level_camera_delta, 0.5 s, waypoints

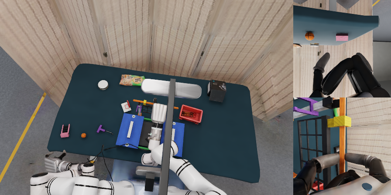R 64 952 458, -8 59 81, 11 -80 59, 7, tips 14 97 110, 5 111 147, -8 77 94, -25 82 78, -43 75 77. L -507 1117 209, -11 43 90, -99 0 -12, 60, tips 24 87 128, 44 137 145, 34 76 79, 51 74 70, 61 80 51. Camera 1205, 2 89 46, 100 -2 0

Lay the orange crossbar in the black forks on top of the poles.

R500516498500500501493t500500500 L500500500500500500505t500500500i500499500
